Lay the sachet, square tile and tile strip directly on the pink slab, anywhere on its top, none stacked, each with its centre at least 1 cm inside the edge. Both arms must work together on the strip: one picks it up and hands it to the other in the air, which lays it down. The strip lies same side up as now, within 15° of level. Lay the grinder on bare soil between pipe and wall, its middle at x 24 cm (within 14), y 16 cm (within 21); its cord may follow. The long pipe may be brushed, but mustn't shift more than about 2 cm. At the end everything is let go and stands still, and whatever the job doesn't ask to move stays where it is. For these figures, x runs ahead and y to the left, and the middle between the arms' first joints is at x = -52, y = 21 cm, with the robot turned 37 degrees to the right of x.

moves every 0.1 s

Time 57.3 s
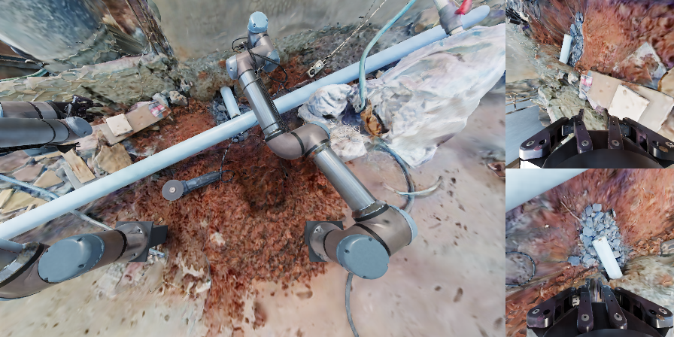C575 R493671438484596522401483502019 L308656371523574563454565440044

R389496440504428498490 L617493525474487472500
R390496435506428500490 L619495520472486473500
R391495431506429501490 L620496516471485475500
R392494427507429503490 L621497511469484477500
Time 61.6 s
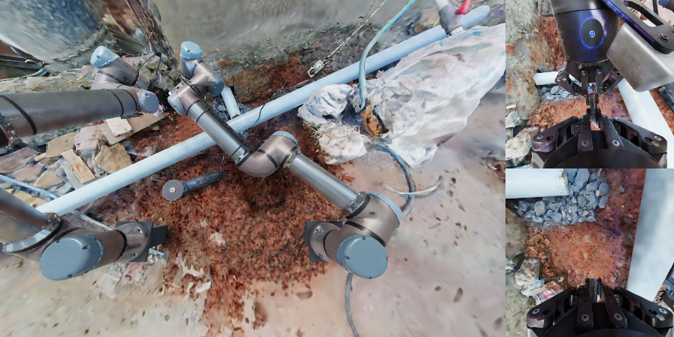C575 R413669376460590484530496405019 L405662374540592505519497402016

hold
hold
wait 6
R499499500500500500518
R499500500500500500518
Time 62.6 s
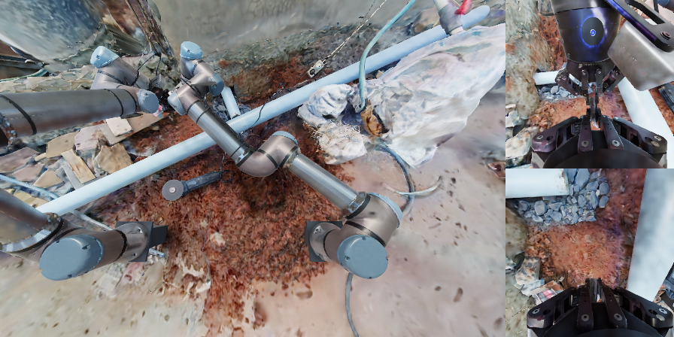C575 R413669376459590484530496405019 L405662374540592505519497402016

R499500500500500500518
R500500500500500500518
R501500500500500499512
R503503500
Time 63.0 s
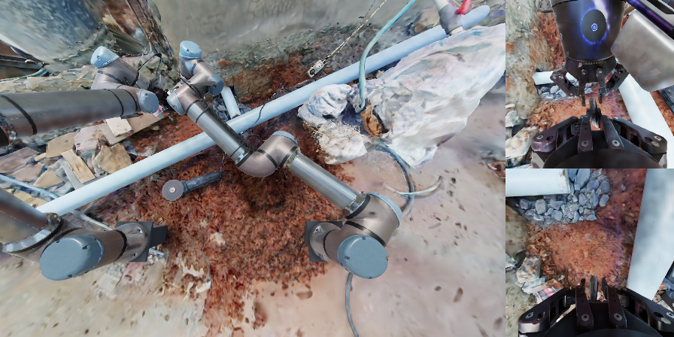C575 R412668375459590484530497405037 L405663374540592505519497402016

R503503500
R502502500
hold
hold
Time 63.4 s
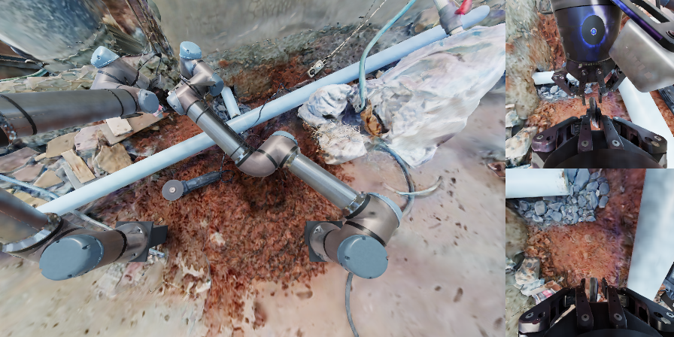C575 R412669375460590484530496405037 L405662373540592505519497402016

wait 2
R512497504 L490491498
R525494508 L479483495
R543495524500504500500 L465479495500499499490
R557501538499507498500 L453478496499498499490
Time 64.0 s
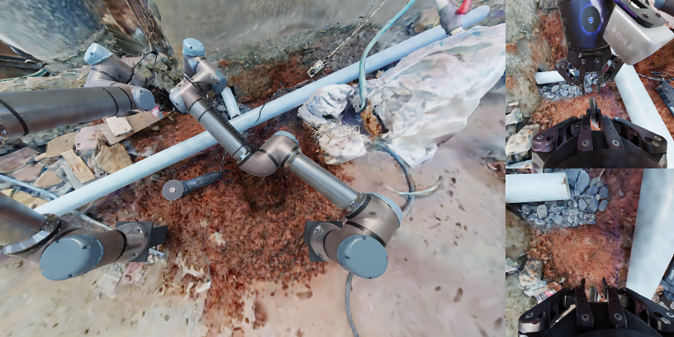C575 R418667378460590484529497404037 L401659373540591505519497402016

R566501550500511497500 L438491502497496496490
R571501558501513496500 L425502508496494494490
R575498562502515496500 L408515517494492491490
R576495563502516496500 L395526522493490488490
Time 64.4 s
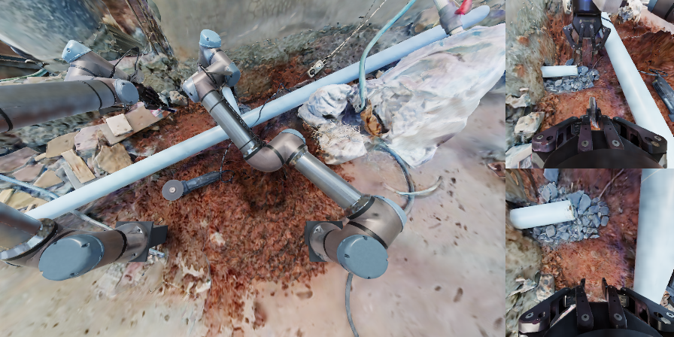C575 R432667389461591488521496402037 L387658374543590504522494403016

R577490562503516496500 L385533526492489487490
R578486561503516497500 L379537528491488486490
R574480557504516497500 L375539528491487485490
R571479553504515497500 L373540529490487485490
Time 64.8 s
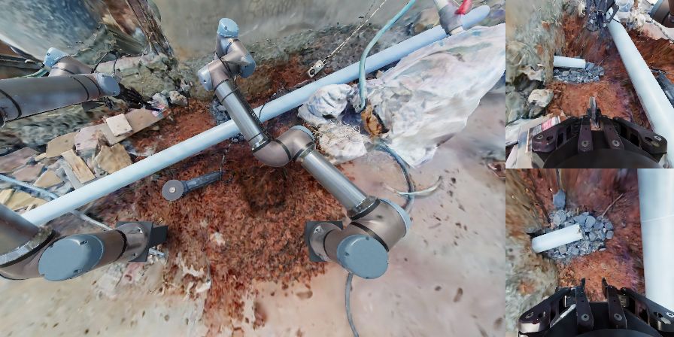C575 R452664406463593496506498400037 L356666382554584502531483406016

R558481542503513498500 L379541527491488486490
R547484533503510498500 L385543525492489487490
R531489522502507499500 L402547521494492490490
R519493513501504500500 L416550517495494493490
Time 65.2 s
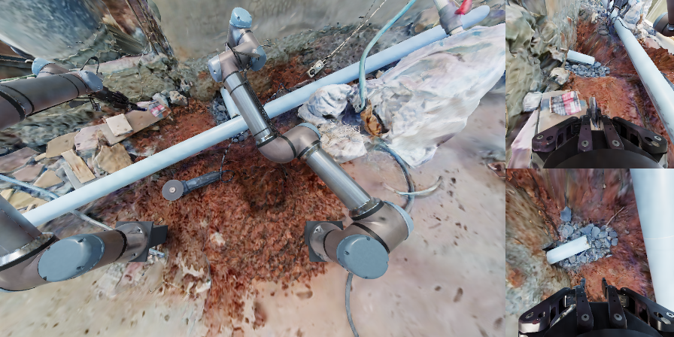C575 R464660414464593502497501400037 L328676389562578502537473411016

R510495507 L436550512497496496490
R505497504 L451548509498498498490
R502497502 L468542505
R500498501 L480537503
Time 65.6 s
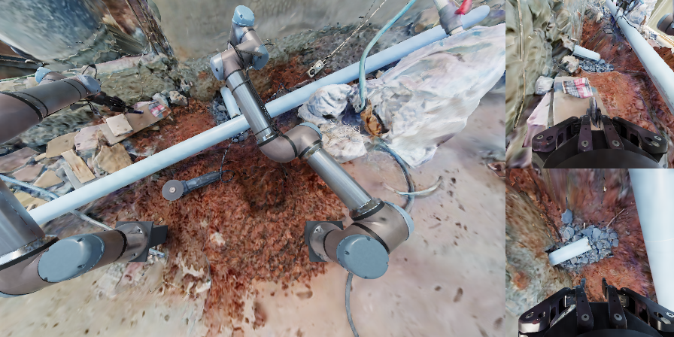C575 R466660416464593502496501400037 L316687392564577502538471412016

L489530501
L494524500
L497519499
L498516499
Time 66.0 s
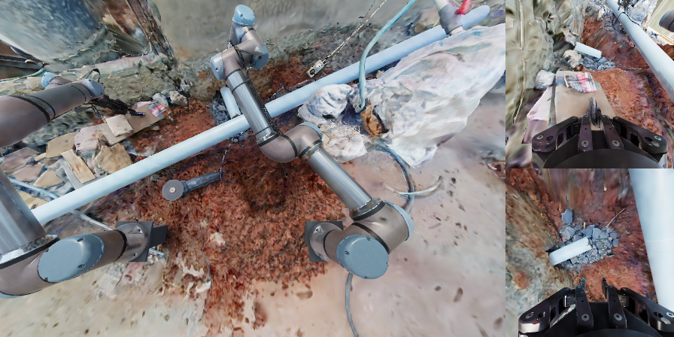C575 R466659416464593503495501400037 L314693392564577502538471412016

L498512499
L498509499
L498506499500499500516
L499504499500499500516
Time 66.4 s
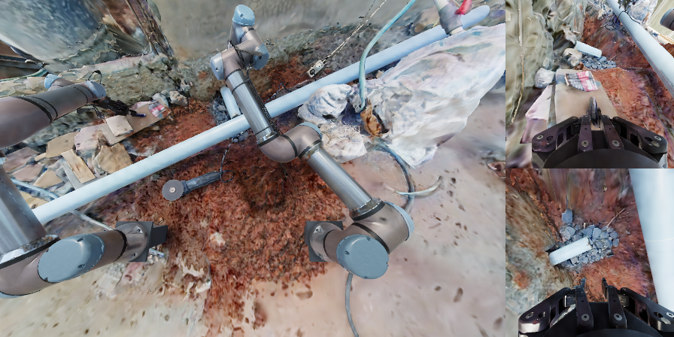C575 R466659416464593503495501400037 L314695392564577502538471412016

L499503499500500500516
L500503498500500500516
L500503498500500500510
L500502499
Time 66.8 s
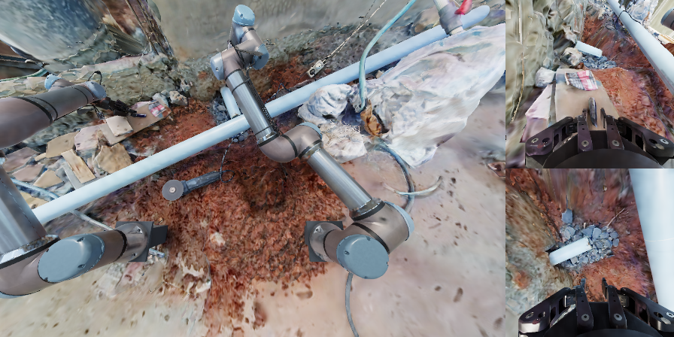C575 R466659416464593503495501400037 L314695392564577502538471412032

hold
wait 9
L495486500
L490474499
L495448494
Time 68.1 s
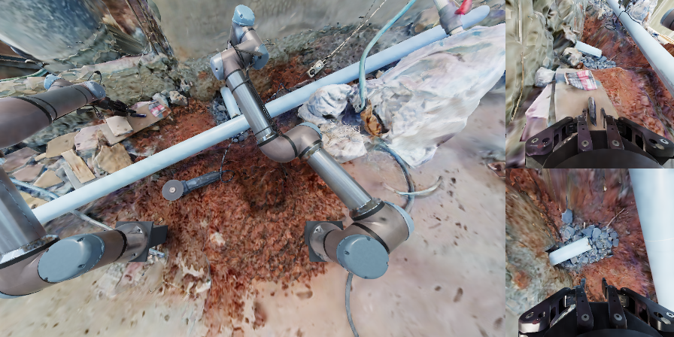C575 R466659416464593503495501400037 L313695391564577502538470412032

L501424491
L520412476501502501515
L536406462501504501515
L557411453506515504534
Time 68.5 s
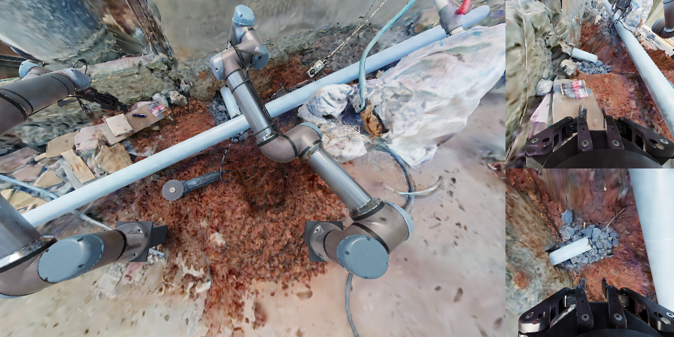C575 R466659416464593503495501400037 L316674387564577502537471412038

L573418447510524506533
L587431444517539510540
L596441443521550512537
L600454442525560513528
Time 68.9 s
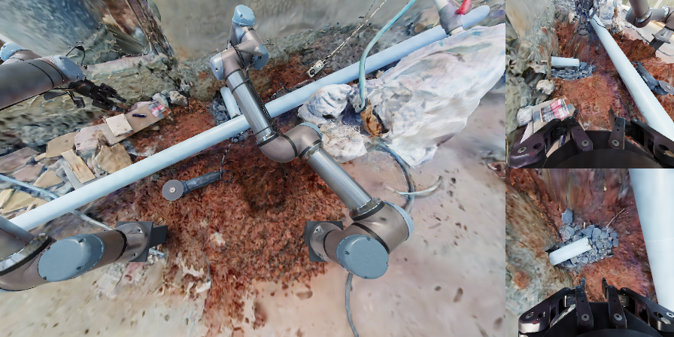C575 R466659416464593503495501400037 L336656374557582494512484402072

L601463440527567513522
L598471438527571512510
L595477436527574511500
L591482431525576509500
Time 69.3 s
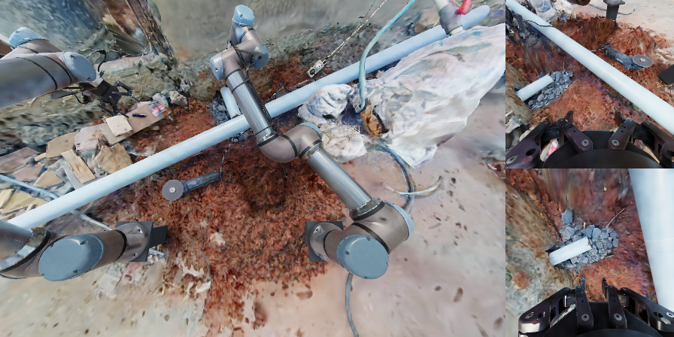C575 R466659416464593503495501400037 L360649360542590484456505410088

L588486427524577507500
L583488420522578505500
L579489415521579503500
L571491413520579501500
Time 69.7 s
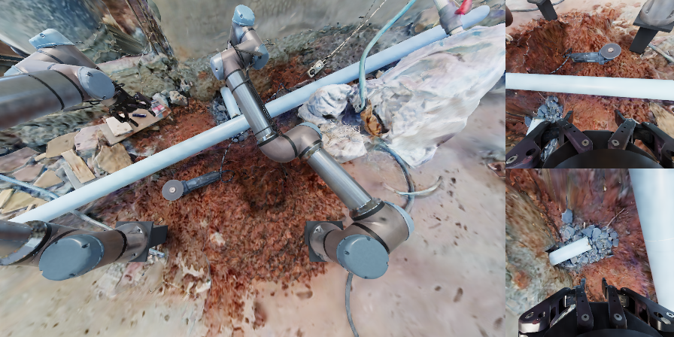C575 R466659416464593503495501400037 L381645341525595480411515457088

L565492413519579500500
L558495414519579499500
L553498415518579498500
L550506415517580498500
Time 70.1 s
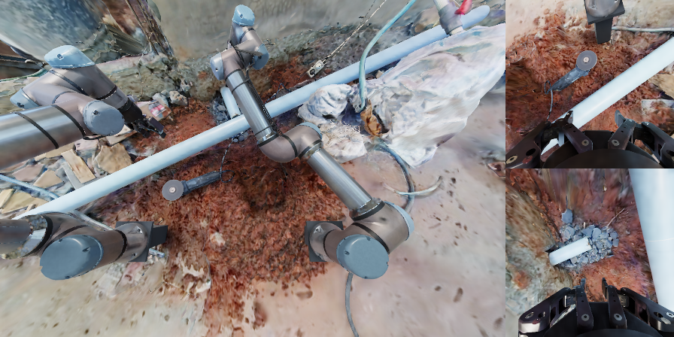C575 R466659416464593503495501400037 L396644321513598483404517524088

L547513413516580497500
L546528410513575498500
L545541407511569498500
L546558415507550499500
